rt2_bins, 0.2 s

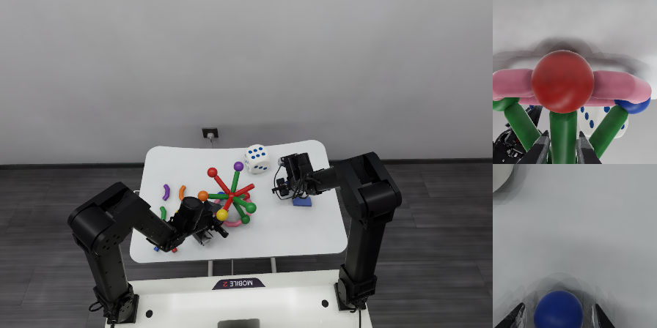R 387 -200 25, 47 11 -87, 25 -97 1, 44. L 283 38 57, 53 -59 -61, 75 67 0, 17. Camera -101 -23 925, 54 -2 -84, -5 -100 -1

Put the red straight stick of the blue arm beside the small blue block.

0 128 128 140 128 128 129 117 128 128 128 128 128 128 255
